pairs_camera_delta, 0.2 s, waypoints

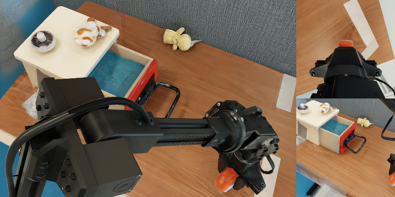R 142 127 599, -1 53 85, 59 68 -43, 28. Camera 629, 0 -54 -84

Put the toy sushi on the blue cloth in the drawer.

position x=-23 y=-43 z=-20 rotation rx=+0.2 ry=+2.6 rz=+2.0 grip=-28
